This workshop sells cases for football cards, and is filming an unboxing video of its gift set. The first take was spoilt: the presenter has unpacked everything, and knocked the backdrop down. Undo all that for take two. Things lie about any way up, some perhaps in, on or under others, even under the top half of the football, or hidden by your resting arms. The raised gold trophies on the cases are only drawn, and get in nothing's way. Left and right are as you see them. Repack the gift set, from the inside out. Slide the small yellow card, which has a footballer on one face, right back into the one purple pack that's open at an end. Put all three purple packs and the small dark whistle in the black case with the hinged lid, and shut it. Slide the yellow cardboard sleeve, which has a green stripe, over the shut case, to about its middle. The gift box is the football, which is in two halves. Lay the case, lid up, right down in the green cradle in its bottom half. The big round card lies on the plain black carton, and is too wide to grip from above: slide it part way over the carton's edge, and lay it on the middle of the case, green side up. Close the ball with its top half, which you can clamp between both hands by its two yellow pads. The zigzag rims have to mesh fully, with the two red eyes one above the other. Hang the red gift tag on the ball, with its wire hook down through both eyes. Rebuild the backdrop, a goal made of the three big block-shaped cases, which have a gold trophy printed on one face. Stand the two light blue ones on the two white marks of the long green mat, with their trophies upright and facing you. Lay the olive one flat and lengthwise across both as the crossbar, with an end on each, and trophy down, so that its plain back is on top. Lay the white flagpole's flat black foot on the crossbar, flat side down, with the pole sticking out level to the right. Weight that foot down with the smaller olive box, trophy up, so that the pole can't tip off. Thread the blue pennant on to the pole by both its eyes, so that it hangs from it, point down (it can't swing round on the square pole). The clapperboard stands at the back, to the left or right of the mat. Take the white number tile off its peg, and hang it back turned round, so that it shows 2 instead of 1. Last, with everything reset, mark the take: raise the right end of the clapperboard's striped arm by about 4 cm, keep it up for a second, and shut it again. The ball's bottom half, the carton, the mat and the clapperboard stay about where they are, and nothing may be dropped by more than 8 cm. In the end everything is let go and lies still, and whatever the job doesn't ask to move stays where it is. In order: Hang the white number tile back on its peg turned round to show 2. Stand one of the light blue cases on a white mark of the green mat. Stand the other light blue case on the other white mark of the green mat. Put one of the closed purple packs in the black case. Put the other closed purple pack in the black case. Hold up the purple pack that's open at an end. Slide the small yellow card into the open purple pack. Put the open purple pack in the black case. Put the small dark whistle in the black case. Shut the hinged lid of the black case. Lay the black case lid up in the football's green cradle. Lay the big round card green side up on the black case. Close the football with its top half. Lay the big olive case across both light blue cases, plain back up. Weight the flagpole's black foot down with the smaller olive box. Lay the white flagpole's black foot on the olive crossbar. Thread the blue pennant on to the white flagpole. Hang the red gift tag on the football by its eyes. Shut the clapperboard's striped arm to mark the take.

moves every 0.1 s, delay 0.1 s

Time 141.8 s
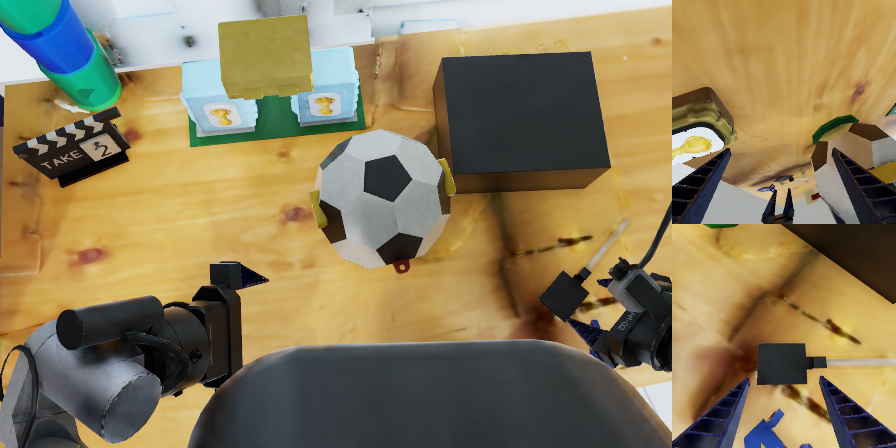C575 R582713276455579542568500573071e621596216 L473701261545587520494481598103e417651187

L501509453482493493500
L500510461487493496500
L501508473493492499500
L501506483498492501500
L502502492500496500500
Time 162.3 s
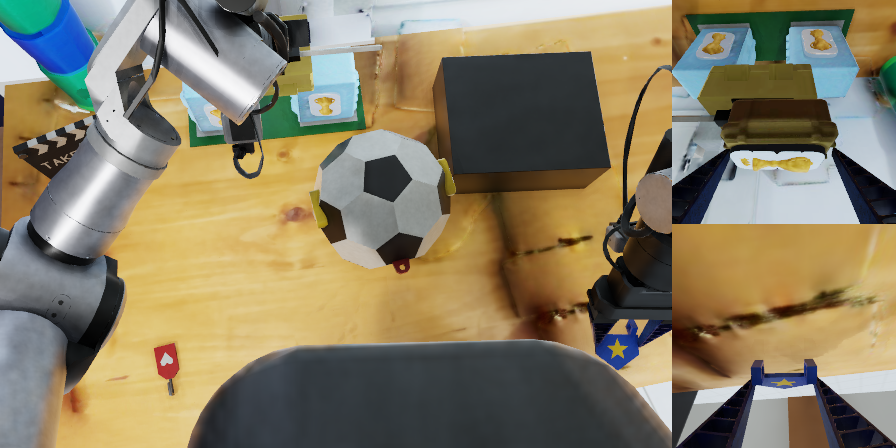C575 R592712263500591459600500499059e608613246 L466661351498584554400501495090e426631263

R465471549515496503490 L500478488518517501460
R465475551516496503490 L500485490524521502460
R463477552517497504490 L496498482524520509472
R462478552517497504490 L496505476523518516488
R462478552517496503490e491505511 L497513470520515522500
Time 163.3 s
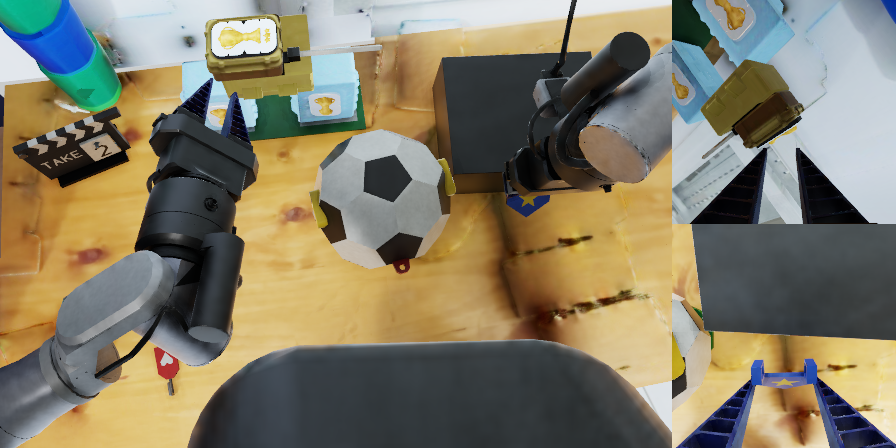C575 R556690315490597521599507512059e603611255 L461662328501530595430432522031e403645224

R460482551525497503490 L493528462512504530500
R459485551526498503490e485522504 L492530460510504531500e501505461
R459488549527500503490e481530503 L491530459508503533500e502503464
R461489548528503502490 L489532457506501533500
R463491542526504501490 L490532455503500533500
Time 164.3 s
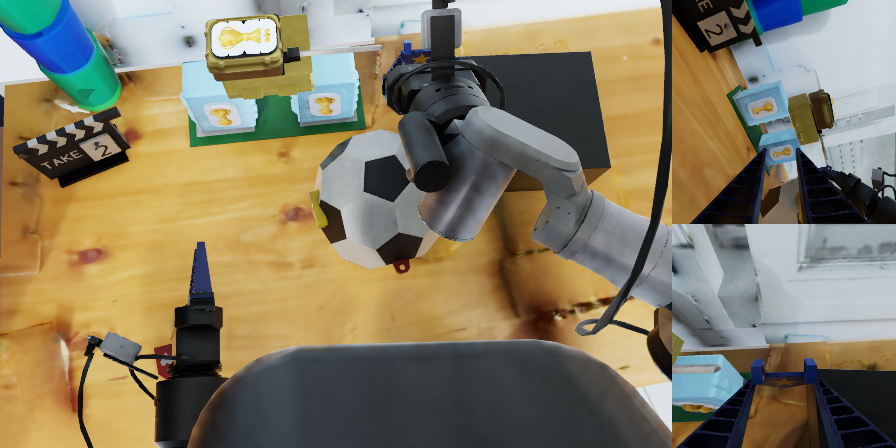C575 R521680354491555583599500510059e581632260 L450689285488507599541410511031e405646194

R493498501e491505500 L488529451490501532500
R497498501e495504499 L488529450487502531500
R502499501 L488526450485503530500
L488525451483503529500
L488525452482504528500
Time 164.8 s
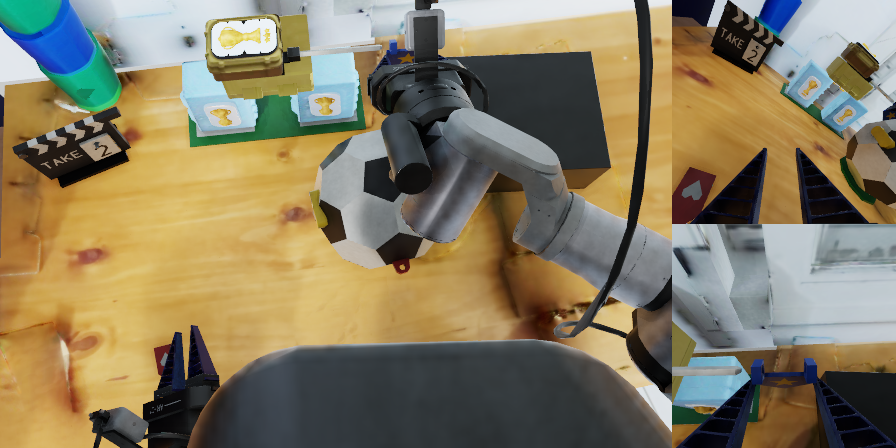C575 R519680354491555583599500510059e578634260 L444702260484522596584451524031e406642181

L488524453482504527500
L489520458484504524500
L491518463485503520500
L494513474490502514500
L496509482493501510500
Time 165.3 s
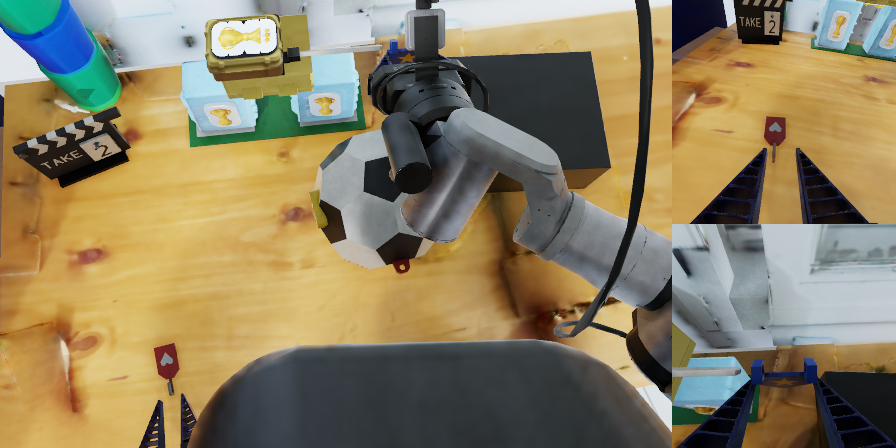C575 R519680354492554583599500510059e578634260 L439711241478539589596495526031e406637173

L498505491496501505500
L499502497
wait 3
R498500500
R496500500499501499490
R494500500
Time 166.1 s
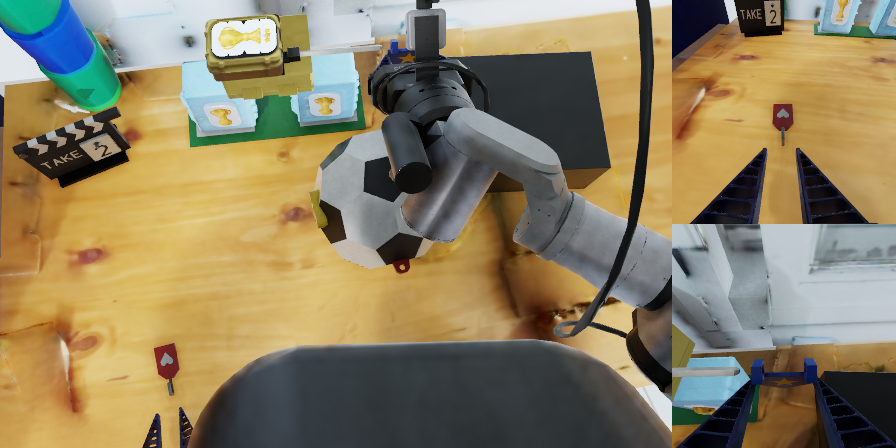C575 R519680354493555583600500509059e577634260 L439713238477541588597500525031e407637171

R492499500
R493500499
R492500499
R494500500
R494500500
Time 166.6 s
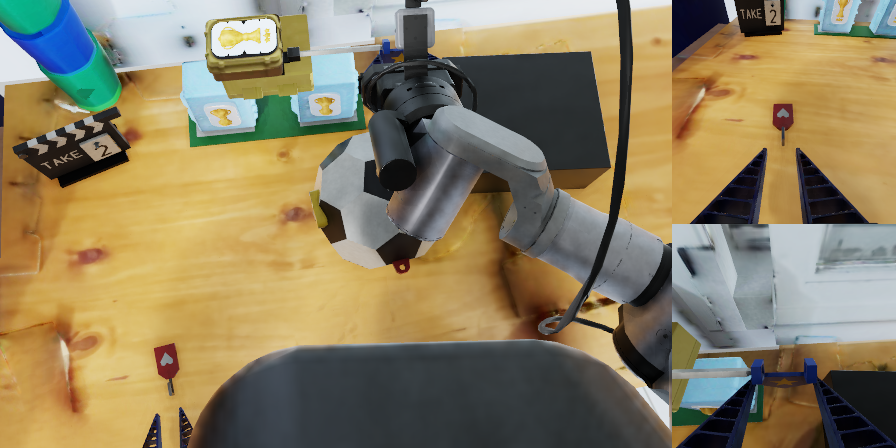C575 R516680354493555583600499509059e574634261 L439713238477541588597500525031e407637171

R493499500
R492499499
R493500499
R493500499
R492500500
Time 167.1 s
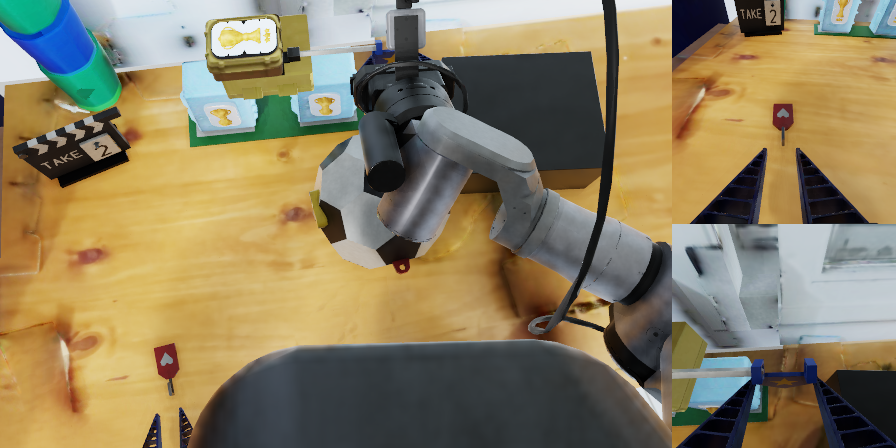C575 R513680354493555583600499509059e572634262 L439713238477541588597500525031e407637171

R492500500
R492500499
R493499499
R493499499
R492500500
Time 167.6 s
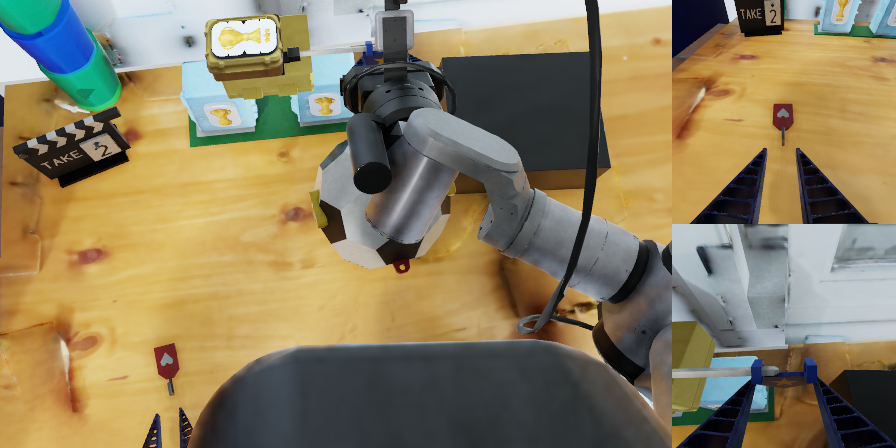C575 R510680354493555583600499509059e570635263 L439713238477541588597500525031e407637171

R492500500
R493500500
R493499499
R492500499
R492500499
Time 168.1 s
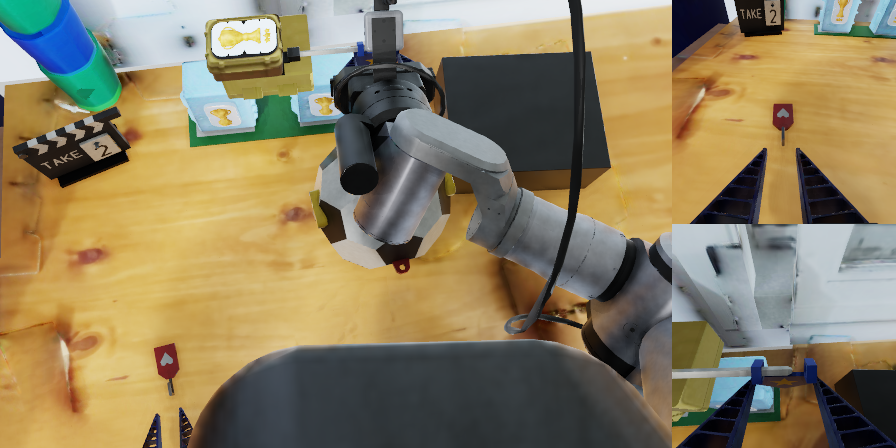C575 R507680353493555583600500509059e567635263 L439713238477541588597500525031e407637171

R492500499
R492499500
R492499500
R493499500
R493500499
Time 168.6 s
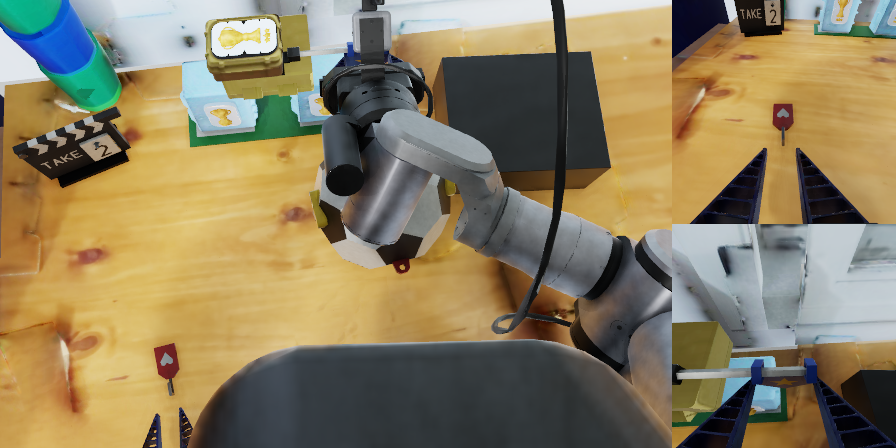C575 R504680353493555583600500509059e564635264 L439713238477541588597500525031e407637171

R492500499
R492500499
R492499499
R495499500
R497500500
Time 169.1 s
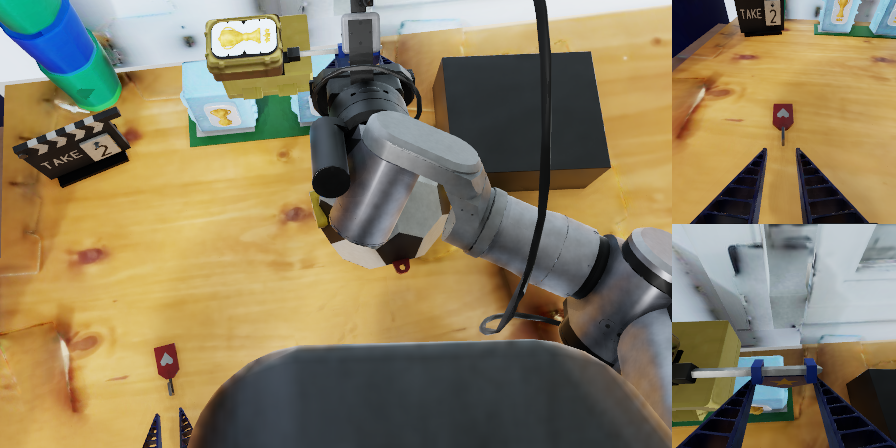C575 R501680353493555583600500509059e562635264 L439713238477541588597500525031e407637172

hold
hold
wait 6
L499507508
L497514515
L497514517
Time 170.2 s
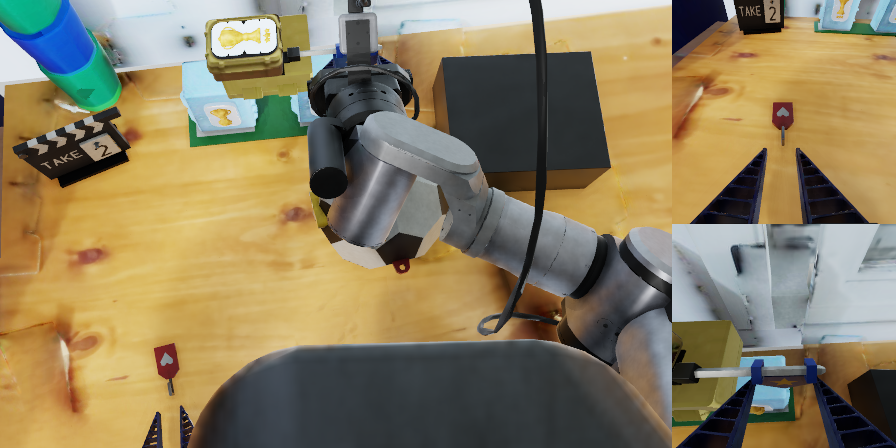C575 R501680353493555583600499509059e562635264 L438715241477541588597500525031e407638173

L497512514
L499507508501500500469
L500502503501500500469
L501500500501500500483
hold
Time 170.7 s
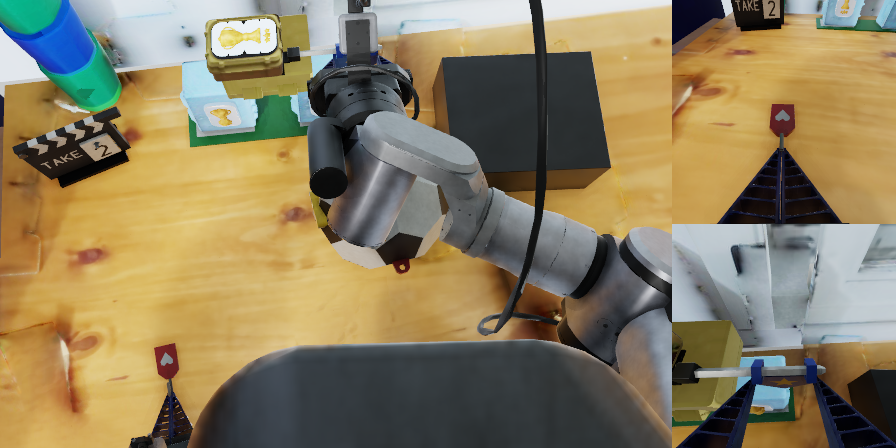C575 R501680353493555583600499509059e562635264 L437718244477541588597500525003e408640175

hold
hold
hold
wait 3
R500501500500500500514 L502488505
R500502500500500500514 L504476509500502500498
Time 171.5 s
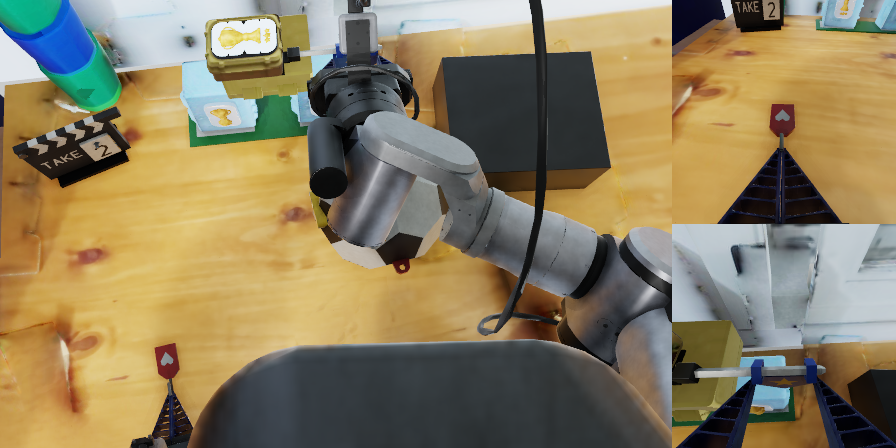C575 R501680353493555583600499509060e562635264 L438717245478540589597500524003e408641176

R502502500500500500511 L515478529499506500498
R504501500 L525486547498511500498
R504494490 L530490560500513499498
R505488480 L529495560500513500498
R509484473 L531496561499514501498
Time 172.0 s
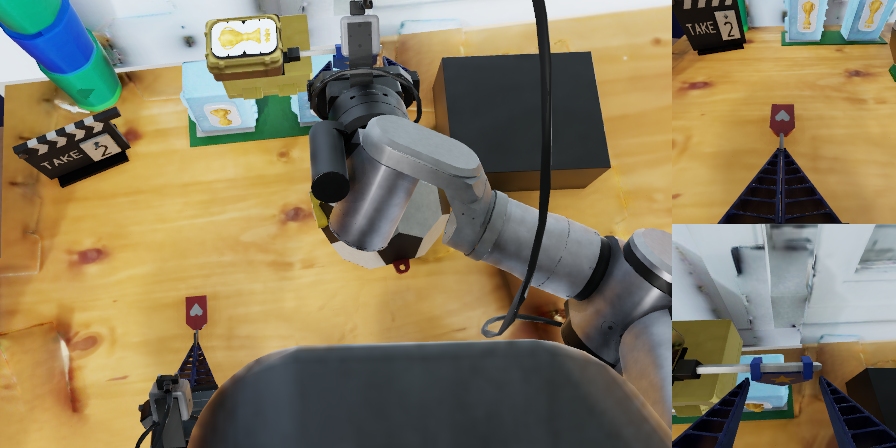C575 R502677349493555583600499509071e566635263 L450711267494543590600502506003e403642186

R516483472 L533496561498514500498
R537488478 L536493556493517501498
R553492485 L539490550489520504498
R565495488 L533482526484521505498
R563494487e555490465 L527479502479520506498
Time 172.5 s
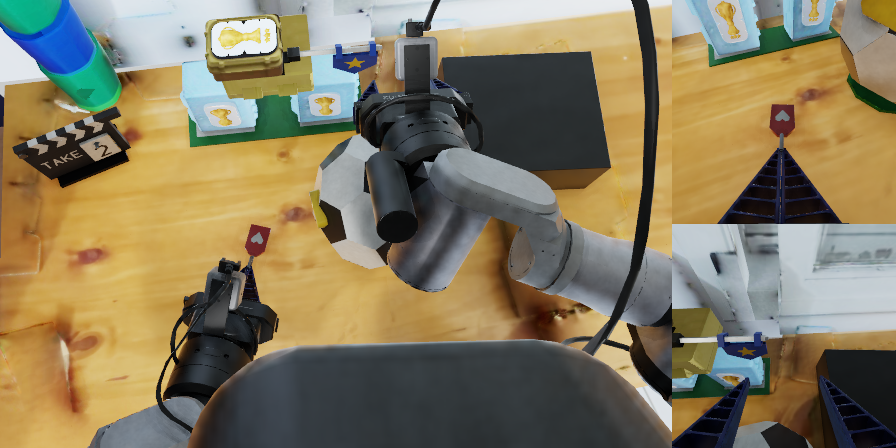C575 R521671340493555583600500509071e584633255 L467710290518560578596505474003e399644210

R565495487e553485461 L526478485475520504498
R566495487 L530476481475520501498
R563494489 L529476480474519499498
R560495489 L529475482473518497498e507480550
R551496490 L533473484472514499498e523488551
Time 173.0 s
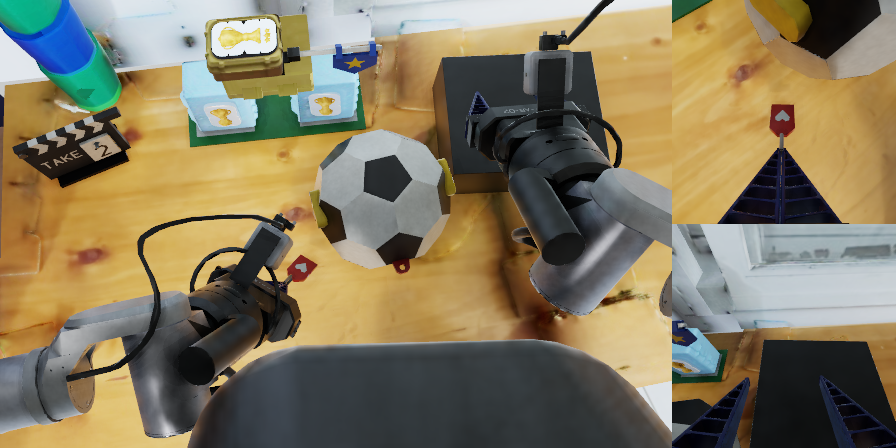C575 R553668334492555583600500509071e607621238 L480702278535588532582487445003e400634239

R543497491e522473471 L539472483470511500498
R529498494e513484479 L546469491475503508498
R521499495 L547470494479494518498
R511500497 L549471497486491523498
R505501498 L541476502492488526498
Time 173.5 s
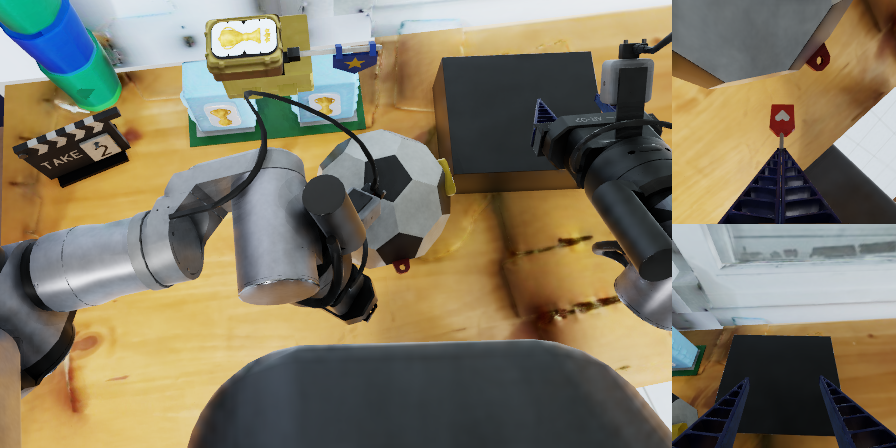C575 R566667332493555583600499509071e616611229 L503687270517598489587480455003e428627264

L533482505495489523498e581462522
L527486507495490519498e568460511
L514496514498494511498
L506504514499498504498
L500505509
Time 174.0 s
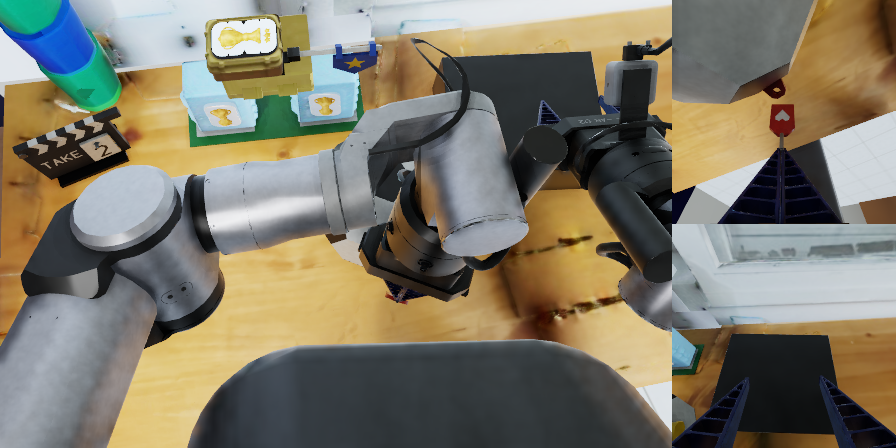C575 R567667331493555583600499509071e616611228 L514683274492598483594502467003e459615272

L501501502e501492503
Le499493503
L499500502
hold
hold
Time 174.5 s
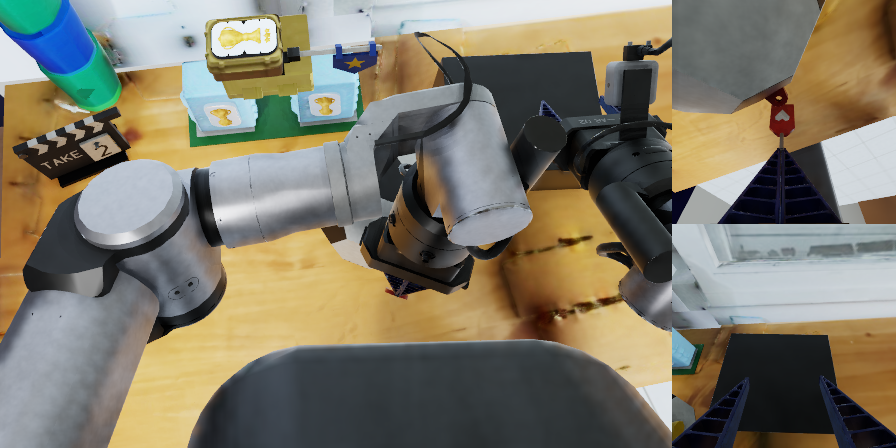C575 R567667331493555583600499509071e616611228 L515683274492598482594502467003e461613272

L500502507
L501503514501500500498
L503504515
L503505512e504486503
L502507508e502486504
L498508508
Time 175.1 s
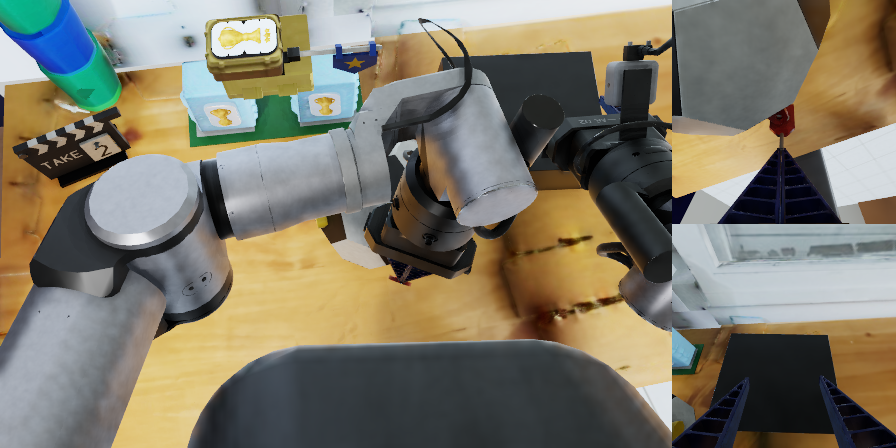C575 R567667331493555583600499509071e616611228 L516685280492598483594502467003e463610272

L499505503
hold
hold
hold
L502502500500499498498
L503504500
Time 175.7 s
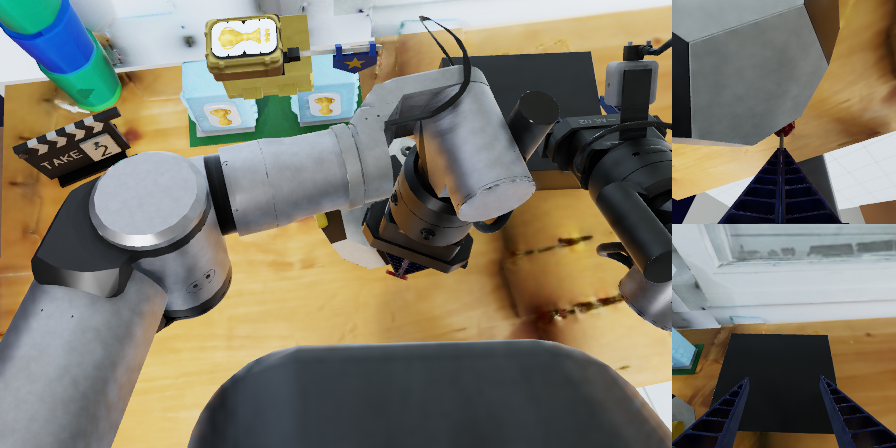C575 R567667331493555583600499509071e616611228 L516687281492598483595502467003e463609273

L501505500
L500506501e500493502
L500506501e501492502
L498505504
L499506502
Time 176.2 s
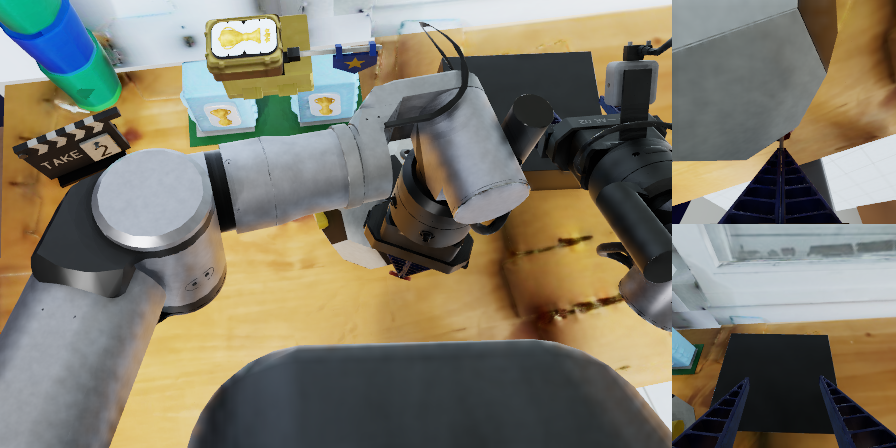C575 R567667331493555583600499509071e616611228 L516689282493598483595501468003e464608273

L501504500
hold
hold
hold
L499500500499500499516
